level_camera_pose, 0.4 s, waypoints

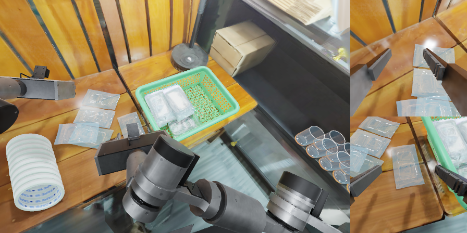R -68 477 201, -18 75 63, 96 0 27, 84. L -304 450 336, 0 76 64, 100 0 0, 50. Camera 559, 11 87 49, 99 -12 0
R483619300482575563596500527084 L424613334500576564600500500050

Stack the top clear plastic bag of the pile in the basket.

R482635303482576563596500528084
